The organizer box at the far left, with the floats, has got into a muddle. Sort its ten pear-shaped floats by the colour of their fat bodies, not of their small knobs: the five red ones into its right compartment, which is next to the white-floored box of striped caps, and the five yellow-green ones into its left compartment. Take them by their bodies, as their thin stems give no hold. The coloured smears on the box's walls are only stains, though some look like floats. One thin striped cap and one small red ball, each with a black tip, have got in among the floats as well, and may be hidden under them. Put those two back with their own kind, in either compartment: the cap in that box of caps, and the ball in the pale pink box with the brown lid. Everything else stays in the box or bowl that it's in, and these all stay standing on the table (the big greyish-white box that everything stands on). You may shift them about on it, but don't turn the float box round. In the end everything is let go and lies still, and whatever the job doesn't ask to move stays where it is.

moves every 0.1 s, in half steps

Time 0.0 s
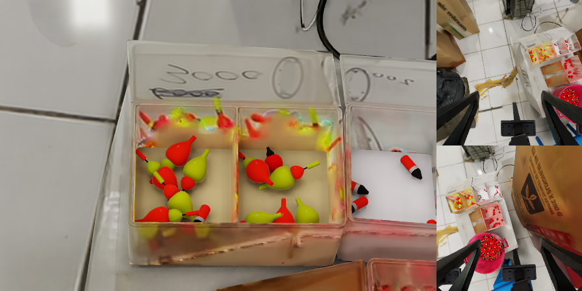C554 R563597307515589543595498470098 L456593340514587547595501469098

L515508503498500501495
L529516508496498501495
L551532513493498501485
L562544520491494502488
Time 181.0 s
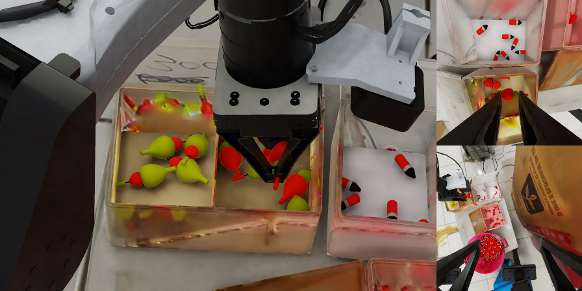C554 R563597307515589543595498470098 L520656366515598488491489401029

L475452491
L481464489
L490484487
L500500490
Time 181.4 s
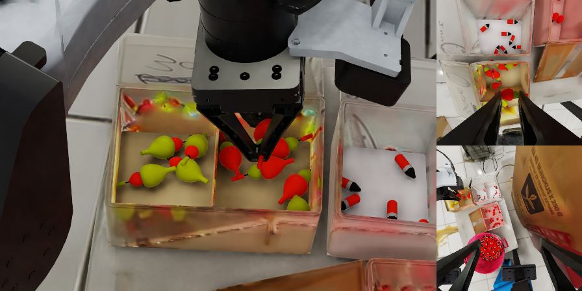C554 R563597307515589543595498470098 L517650365515598488491489401029

L503506495
L504506499
L504506502
L502506503
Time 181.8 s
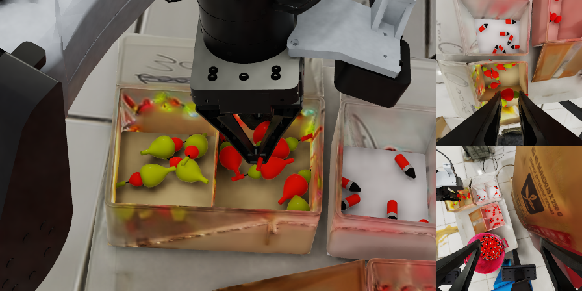C554 R563597307515589543595498470098 L517650365515598487491489401029

L501508502
L501508502
L501508502
L501508502
L501508502
L501506502
L501506502
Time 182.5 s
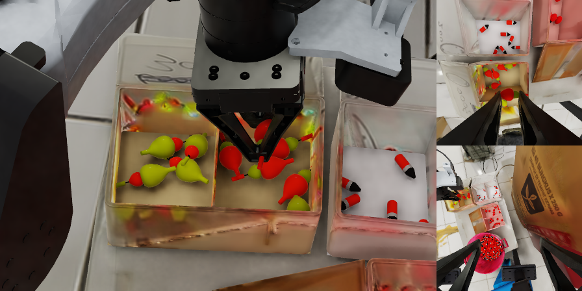C554 R563597307515589543595498470098 L517650365516598488491489401029

L500506500
L500506500
L498514501507498512500
L500522503515496522500
L497532505523494533500
L498526507533494538500
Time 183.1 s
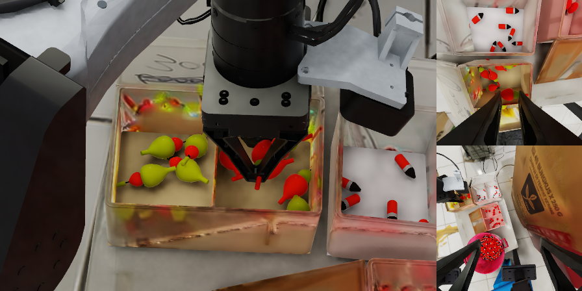C554 R563597307515589543595498470098 L517656364506599490492491401029

L494516515542492541500
L489502524548490541500
L486492534542490528500
L486488537535492516500
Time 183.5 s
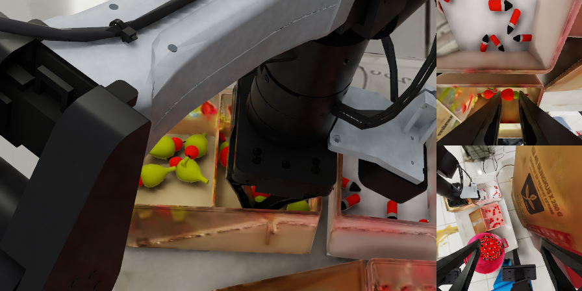C554 R563597307515589543595498470098 L518664363487599503493502400029

L485490532525492509500
L488484527521494504500
L491482525517496502500
L489486519513496500500
